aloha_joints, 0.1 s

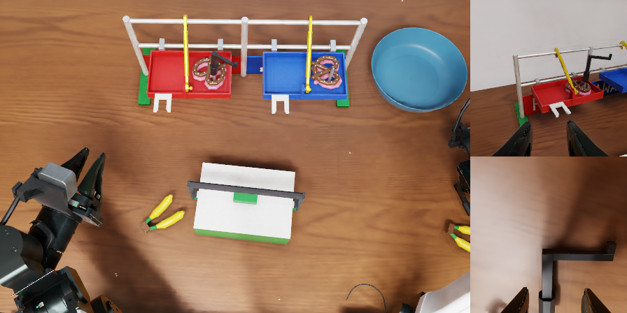R joints -29 109 70 -54 3 -48, 271 -421 37, -7 -1 -100, 29 -96 -1, 34. L joints 33 32 12 17 55 1, 257 257 239, 93 -36 -3, -36 -93 0, 23. Camera 28 32 901, 33 1 -94, 1 -100 -1
[0.580, 0.559, 0.202, 0.296, 0.959, 0.015, 0.26, -0.504, 1.898, 1.218, -0.940, 0.044, -0.842, 0.38]

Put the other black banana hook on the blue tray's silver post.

[0.580, 0.559, 0.202, 0.296, 0.959, 0.015, 0.27, -0.508, 1.911, 1.162, -0.896, 0.045, -0.844, 0.36]
